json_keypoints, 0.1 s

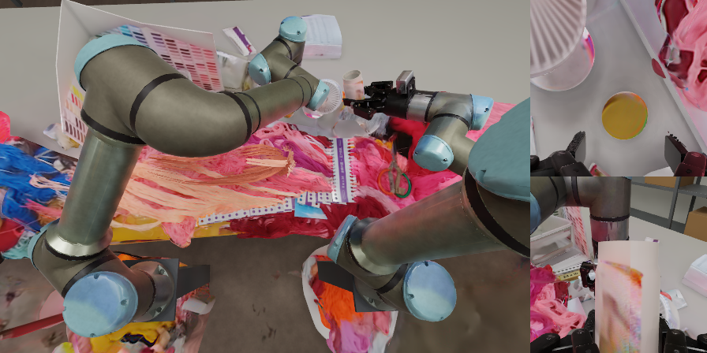R 532 -279 247, 56 66 -50, 77 -64 0, 51. L 654 -103 61, -1 -3 -100, -74 68 -1, 75. Camera 76 17 856, 32 -4 -95, -3 -100 3
{"right": {"points": [465.0, -358.4, 307.5, 504.4, -256.2, 246.9, 559.1, -302.0, 247.2]}, "left": {"points": [655.8, -98.3, 181.0, 619.4, -70.5, 60.4, 688.9, -134.5, 61.7]}}

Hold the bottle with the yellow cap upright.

{"right": {"points": [464.7, -358.5, 307.4, 519.6, -269.2, 247.0, 543.3, -289.1, 247.1]}, "left": {"points": [691.3, -60.0, 211.3, 645.1, -62.1, 90.9, 734.3, -92.5, 94.1]}}
